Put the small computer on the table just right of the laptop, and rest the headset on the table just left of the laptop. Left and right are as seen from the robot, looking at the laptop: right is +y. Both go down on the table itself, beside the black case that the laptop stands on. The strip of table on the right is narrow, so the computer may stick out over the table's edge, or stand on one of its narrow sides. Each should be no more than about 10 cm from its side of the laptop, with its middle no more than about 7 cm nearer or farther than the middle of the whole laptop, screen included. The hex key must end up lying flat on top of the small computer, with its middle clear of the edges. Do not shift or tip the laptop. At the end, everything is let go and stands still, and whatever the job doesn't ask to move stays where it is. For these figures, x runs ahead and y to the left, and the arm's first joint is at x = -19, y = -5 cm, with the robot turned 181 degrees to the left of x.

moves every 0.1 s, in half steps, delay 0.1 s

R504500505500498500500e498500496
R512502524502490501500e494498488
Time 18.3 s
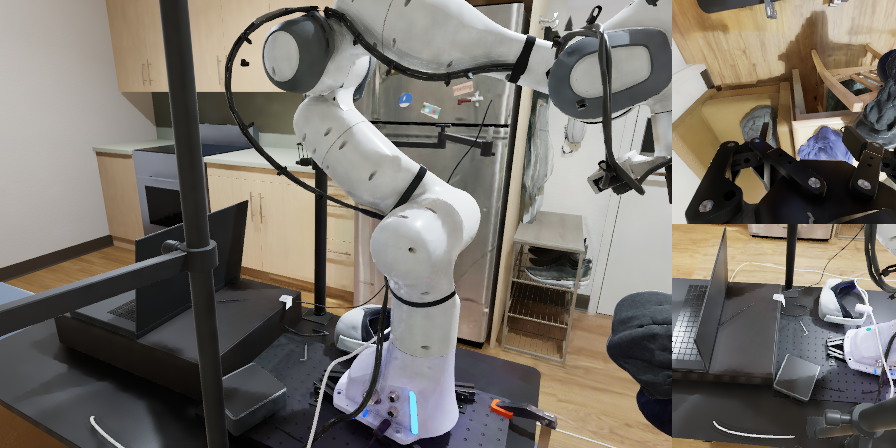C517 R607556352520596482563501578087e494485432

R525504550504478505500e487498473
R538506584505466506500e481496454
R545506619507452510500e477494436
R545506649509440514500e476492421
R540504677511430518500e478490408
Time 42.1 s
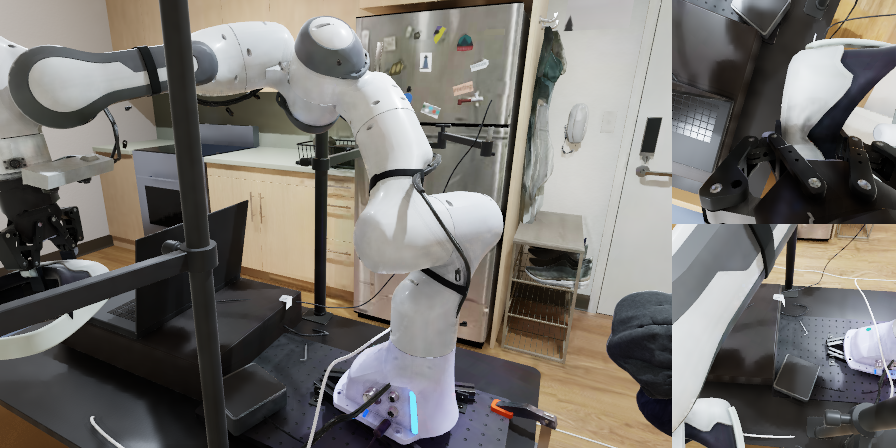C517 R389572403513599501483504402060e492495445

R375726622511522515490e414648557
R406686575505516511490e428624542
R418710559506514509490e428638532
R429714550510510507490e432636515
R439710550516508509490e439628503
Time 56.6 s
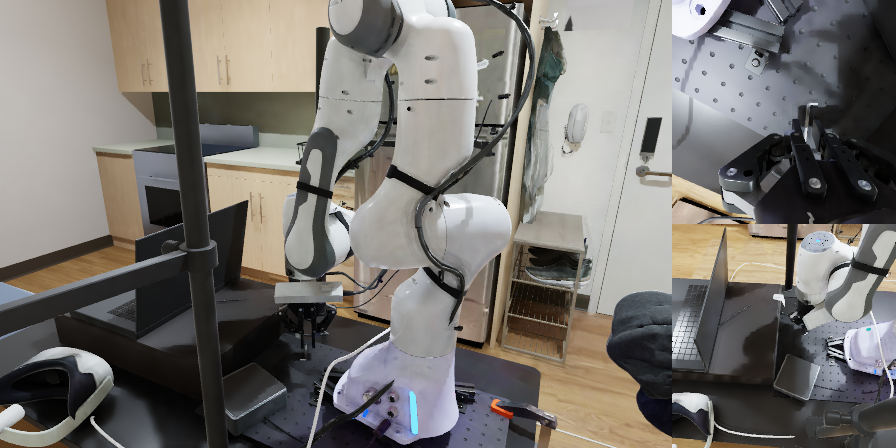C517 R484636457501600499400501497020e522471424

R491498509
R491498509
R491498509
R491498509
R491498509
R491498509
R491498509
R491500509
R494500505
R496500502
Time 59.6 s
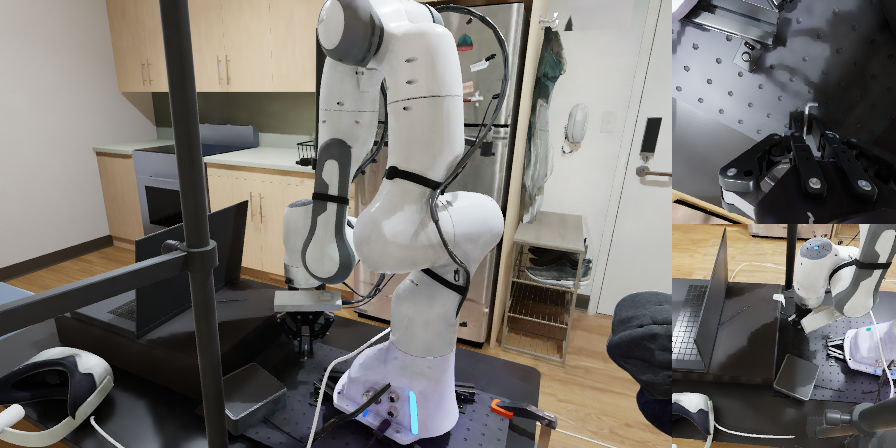C517 R483641458500600500400499496020e519475433

R500512500
R500500500500500500500
hold
hold
hold
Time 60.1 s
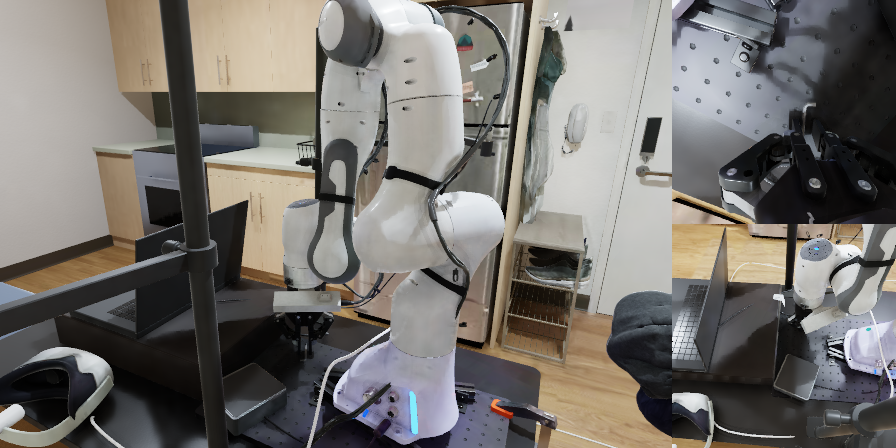C517 R482641457499600500400499496020e519475434

hold
R502504501
R502506501
R502508501
R502510501501500498495
R502510501500500500495
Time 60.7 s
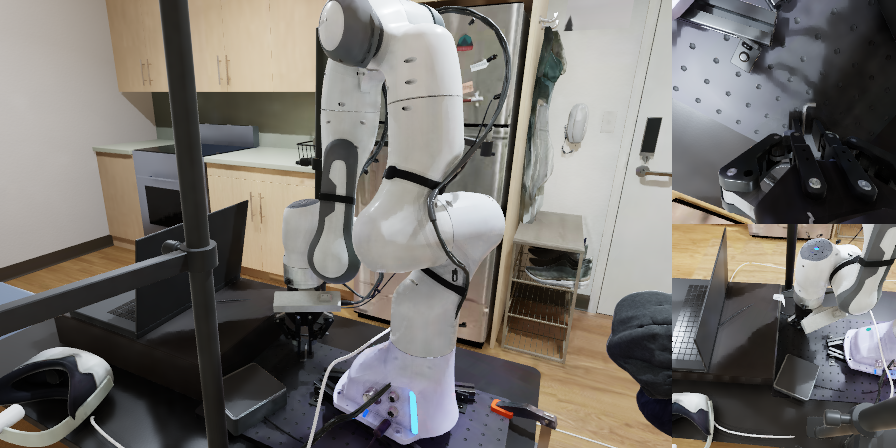C517 R482641458499600500400499495019e519475434

R500510500
R501510498
R501510498
R501510498
R501510498
R501510498
R501510498
R501510498
R501508498498502499495
R501510498498502499495
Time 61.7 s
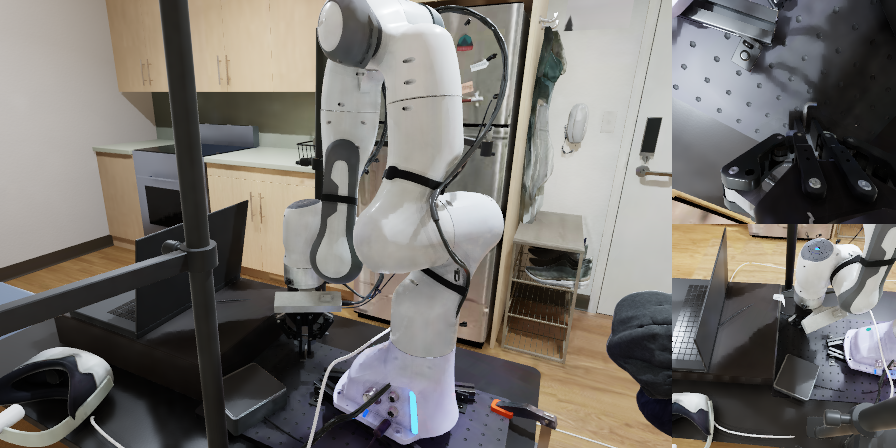C517 R482641458499600501400499495015e519475434

R501510498
R501508498
R501508498
R501508498
R501508498
R501508498
R501508498
R501508498
R501512498498502499495
R501512498498502499495
R501512498
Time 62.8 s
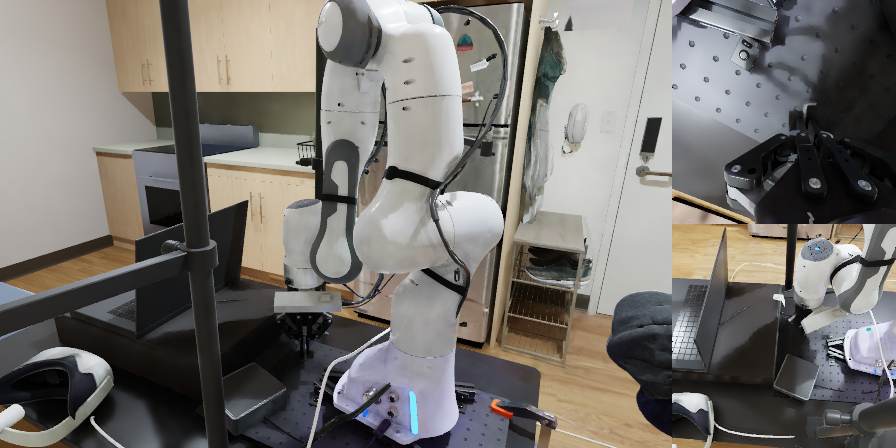C517 R482641458498600501400498495005e519475434

R504512498
R504512498
R504512498
R504512498
R504512498
R504512498
R504512498
R504504498500502497490
R504502498
R504502498
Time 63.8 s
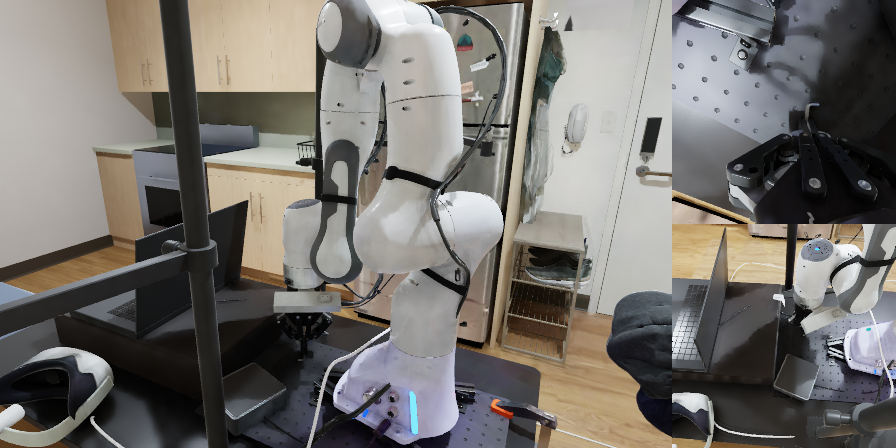C517 R482641458498600501400498495003e518476434

R504502498
R504502498
R504502498
R504502498
R504502498
R504502498
R504502498
R504508498
R504506498
R504504498
R504502498
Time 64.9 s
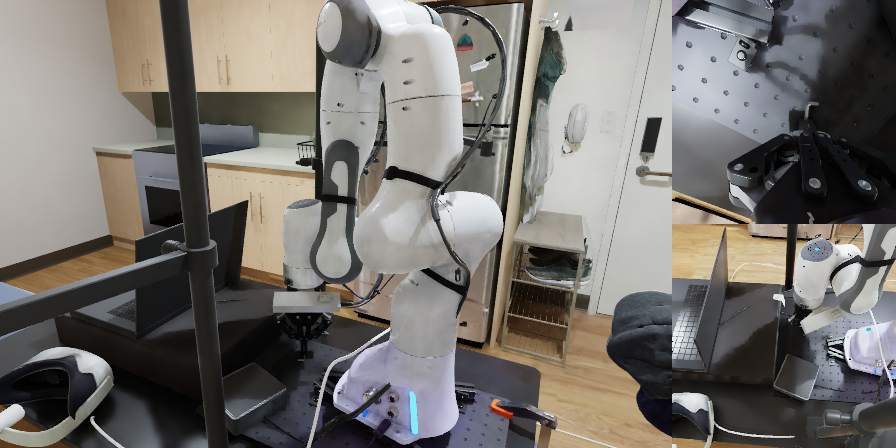C517 R482641458498600501400498496003e519475434

R504502498
R504504498
R504504498
R504504498
R504504498
R504502498
R500500500500500500497
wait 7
R497478500
R497458500
R498436503
R511420505e511456325
R518402506505494496497e508456278
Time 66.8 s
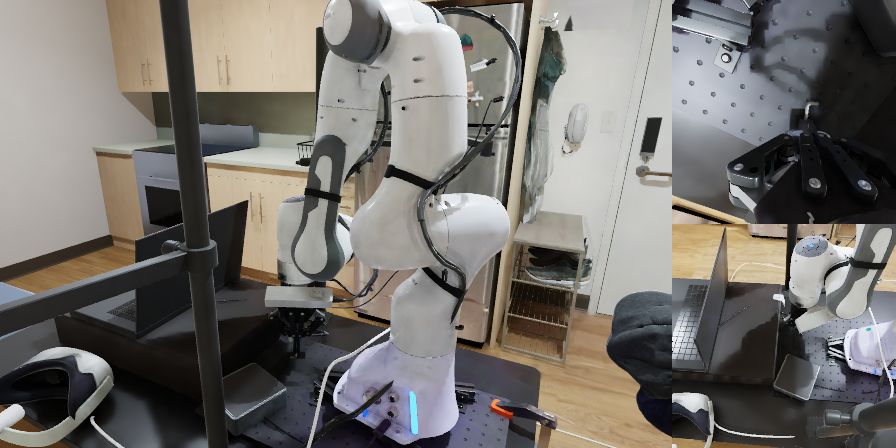C517 R477637458496600498400496499003e520473428

R519388504507492493497e512464249
R496366505507492493497e520476230
R474346508506492495497e531490233
R442358515510490497497e524498290
R424384524511490498497
